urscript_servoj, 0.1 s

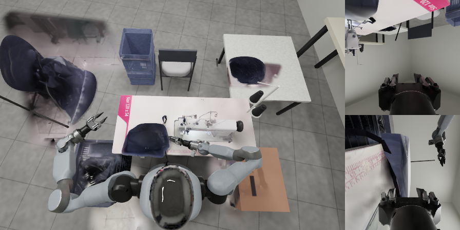R joints -19 40 -81 95 -45 3 35, 336 22 52, 30 94 -17, 11 14 98, 60. L joints 115 -26 -64 -77 104 19 -70, 427 471 295, 71 -71 0, 71 71 0, 44. Camera 51 9 1337, 35 -1 -94, 3 -100 2
servoj([-0.3322, 0.6956, -1.4217, 1.6655, -0.7814, 0.0569, 0.6034]) # right
rq_move(105) # right
servoj([2.0049, -0.4554, -1.1170, -1.3484, 1.8184, 0.3322, -1.2134]) # left
rq_move(144) # left

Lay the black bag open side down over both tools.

servoj([-0.3281, 0.6351, -1.4386, 1.6774, -0.8172, 0.0868, 0.6472]) # right
rq_move(104) # right
rq_move(142) # left
